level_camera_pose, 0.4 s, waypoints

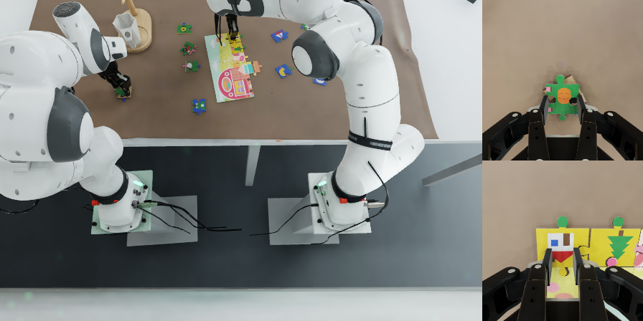R -25 896 860, 1 100 -1, 21 -1 -98, 25. L -433 884 596, 1 100 -1, 89 -1 -45, 43. Camera 913, 1 94 33, 100 -1 0
R494724465501600499521499402025 L392721399501600499589499455043

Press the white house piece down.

R494727464500600500521500402026 L392719400500600500589500455036
